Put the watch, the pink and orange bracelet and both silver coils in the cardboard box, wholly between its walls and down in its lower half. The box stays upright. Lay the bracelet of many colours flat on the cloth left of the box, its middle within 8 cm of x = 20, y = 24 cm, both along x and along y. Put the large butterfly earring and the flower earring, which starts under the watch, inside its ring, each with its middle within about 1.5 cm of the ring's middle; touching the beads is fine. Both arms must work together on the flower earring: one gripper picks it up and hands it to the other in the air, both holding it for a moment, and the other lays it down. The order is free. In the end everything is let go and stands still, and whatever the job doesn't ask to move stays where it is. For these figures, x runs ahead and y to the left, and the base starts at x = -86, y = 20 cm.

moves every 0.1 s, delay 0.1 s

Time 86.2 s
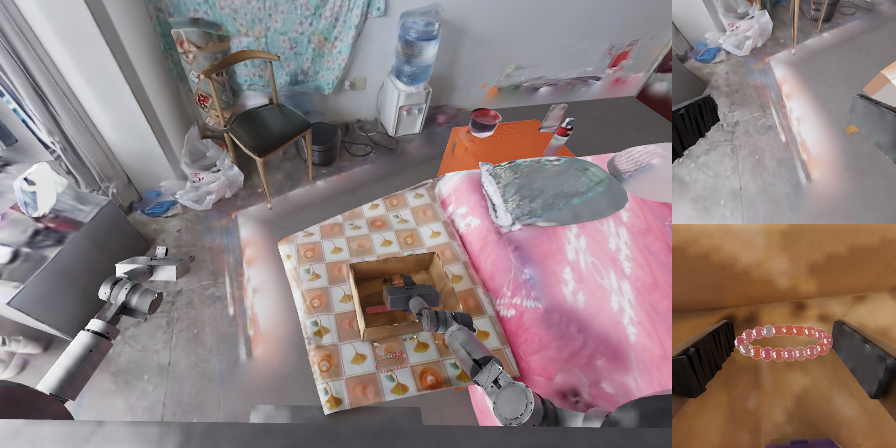C550 R560758390495566575600501506071e582659271 L372722392502568573600501497096e366671255 E500550

R500500500499500500514
R500500500499500500509
R500490499
R500480496
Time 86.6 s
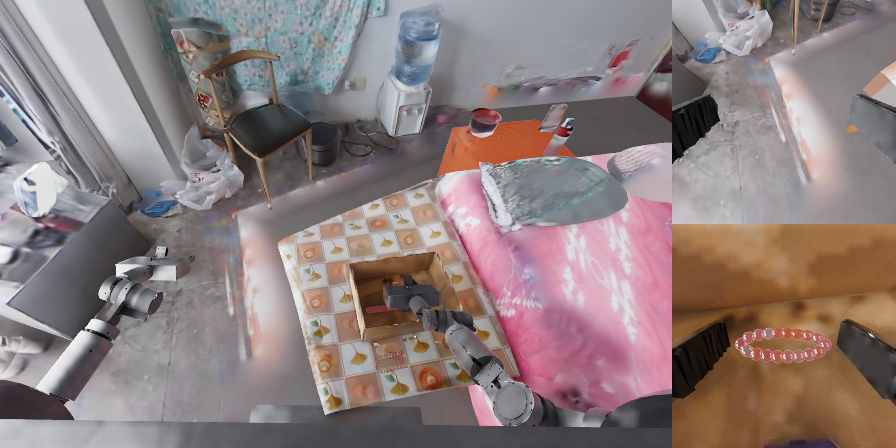C550 R561757390495566575600501506080e582659269 L372722392502568573600501497096e366671255 E500550

R502463489
R504450483501501500500
R507450472502503499500
R511453462502504500500
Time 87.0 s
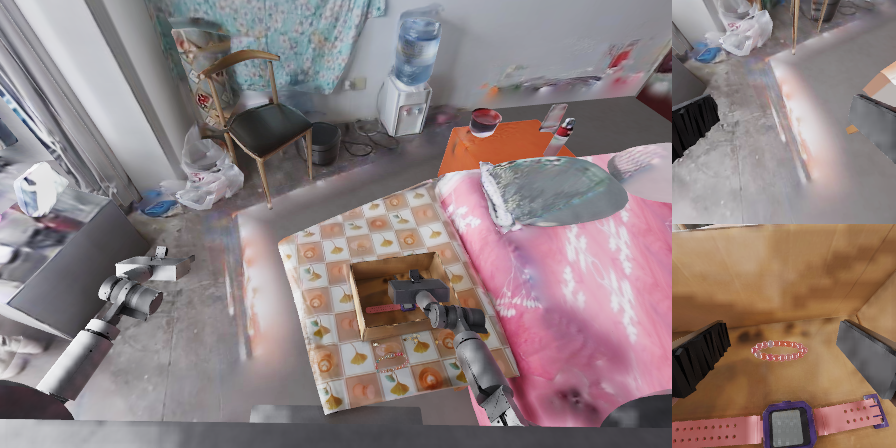C550 R563740385497565576600500504080e580660253 L372722392502568573600501497096e366671255 E500550

R514461455503505500500e498494440
R518467451503505500500
R521478447503505500500
R523488443503505500500
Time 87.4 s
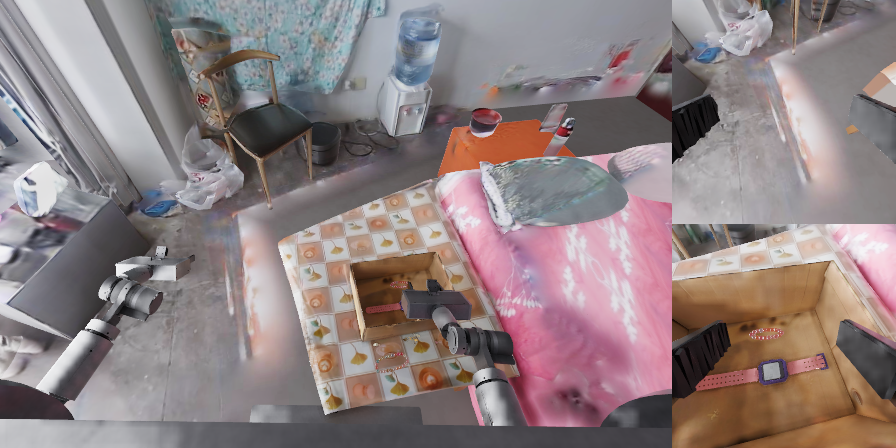C550 R571723366503561579600500496080e578656227 L372722392502568573600501497096e366671255 E500550

R523495441502505500500
R524500441502506500500
R518524456502506500500e502485471
R512547471502505500500e494494497
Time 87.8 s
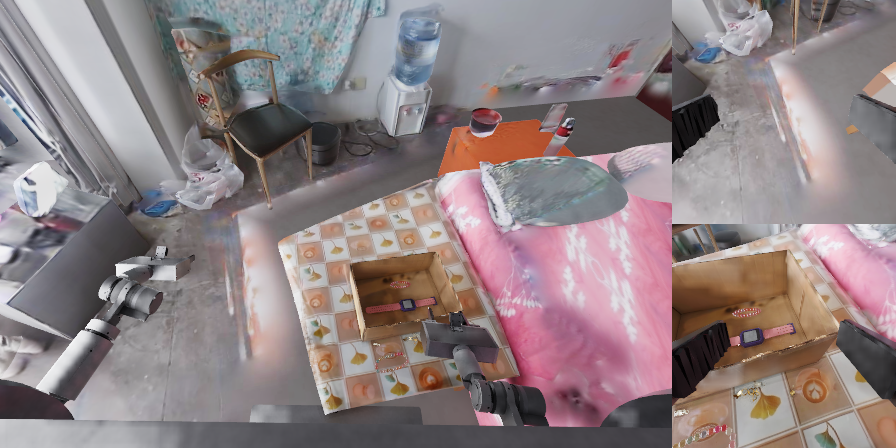C550 R581722342511557582599499487080e578647206 L372722392502568573600501497096e366671255 E500550

R505552487502503500500
R501555496500503500500
R500545501500503500500
R500536502501503501500
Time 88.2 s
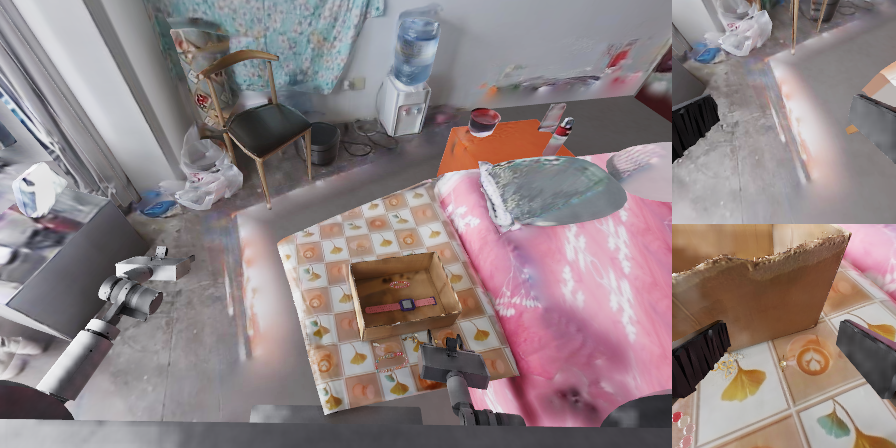C550 R583744336515554583598499483080e575648213 L372722392502568573600501497096e366671255 E500550

R499525502
R500516501
R501507501
hold
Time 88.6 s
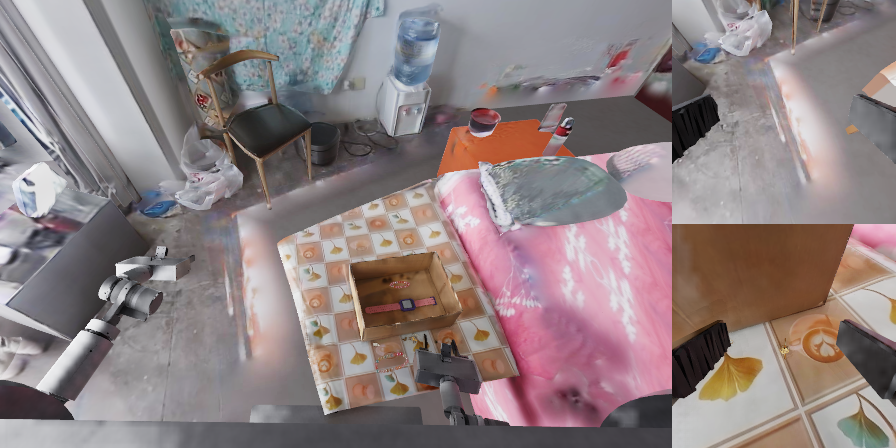C550 R583754337516553583598500481080e574651221 L372722392502568573600501497096e366671255 E500550

hold
hold
R500503502500500500460
R500506503500500500460
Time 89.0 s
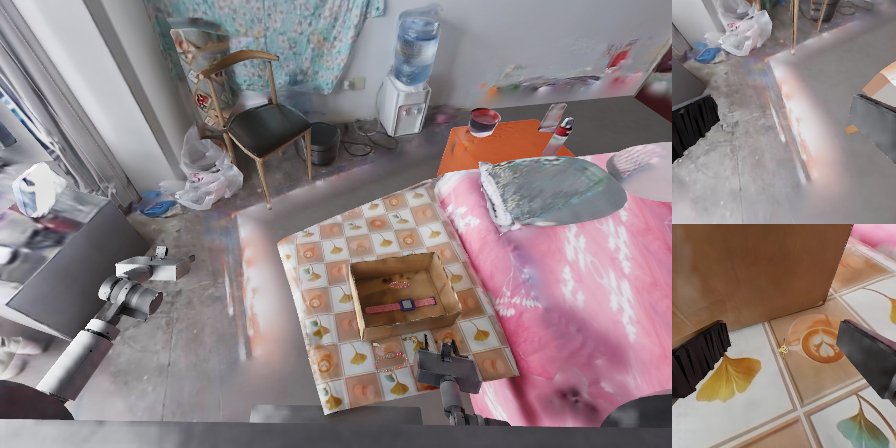C550 R583754337516553583598500481066e574652221 L372722392502568573600501497096e366671255 E500550

R501509504500500500467
R501512505500500500477
R501511503500500500493e511509507
R501509501e512508503
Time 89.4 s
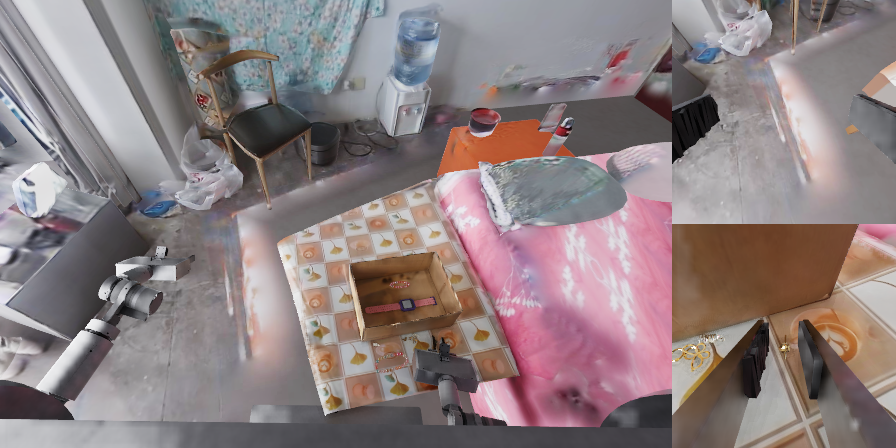C550 R583758339516553583598500481021e576654225 L372722392502568573600501497096e366671255 E500550

R500507500
R500504501
hold
hold
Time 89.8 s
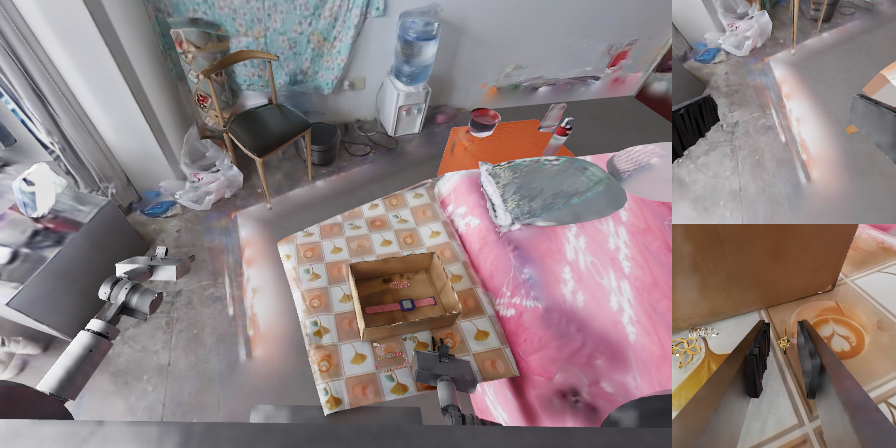C550 R583761339516553583598500481020e578656226 L372722392502568573600501497096e366671255 E500550

hold
hold
R500500500500499500486
R500500500500499500486
hold
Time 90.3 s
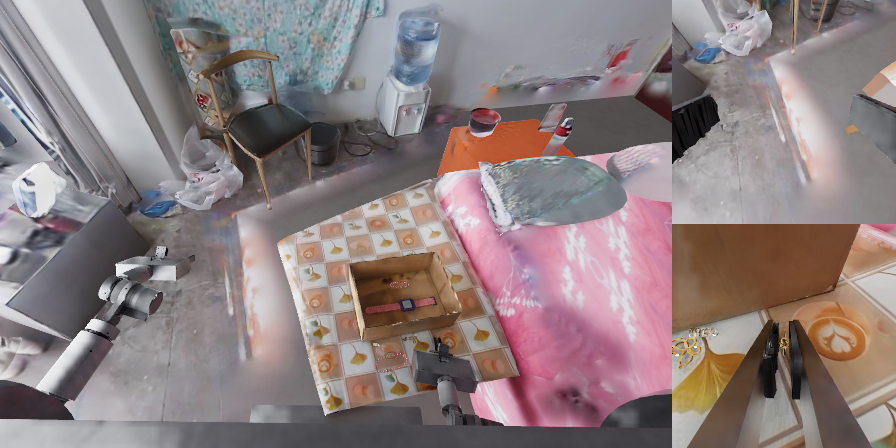C550 R583761339516553583598500481008e579656226 L372722392502568573600501497096e366671255 E500550

hold
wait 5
R500493497 L513501492502505498460
R501485494 L526501484504510496460
R490474488500493500500 L540502474505515494460
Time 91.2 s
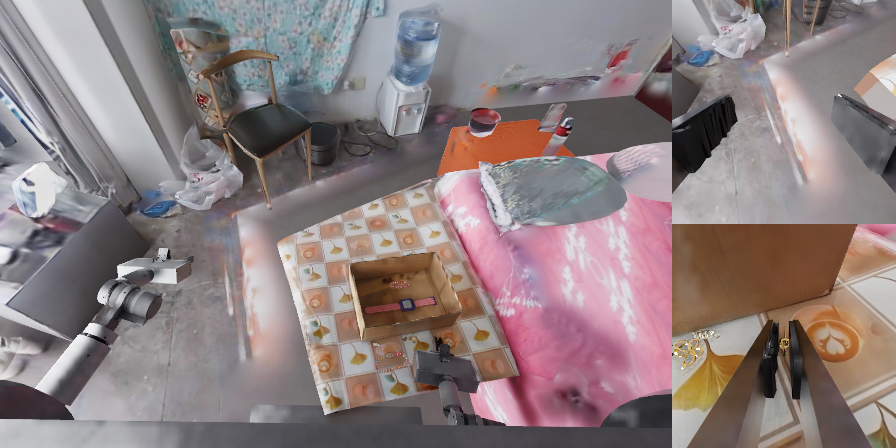C550 R584758338516553583598500481008e580655222 L376722390507566574600498492064e363671252 E500550

R479464484500486500500 L552502467507519493461
R469467483500480500500 L554503463507520493482
R462473484500474499500 L555503462507521492495
R461476485501472499500 L554502462507521492500
